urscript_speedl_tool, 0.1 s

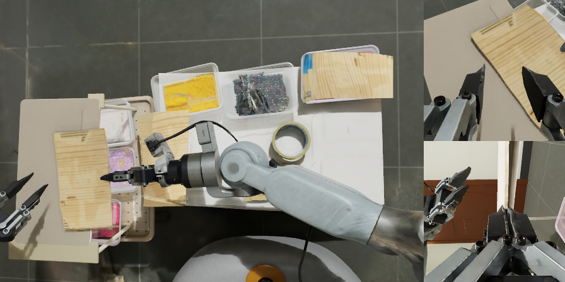R -330 697 -67, -99 5 -10, 5 100 0, 2. L -449 642 -74, 37 67 64, 87 0 -50, 36. Camera 910, -15 99 1, 99 15 0

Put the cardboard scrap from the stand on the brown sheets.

speedl(in_tool([0.000, -0.037, 0.001, 0.00, 0.00, 0.00]), a=5) # right
rq_move(255) # right
speedl(in_tool([0.000, 0.000, 0.000, 0.00, 0.00, 0.00]), a=5) # left
rq_move(154) # left
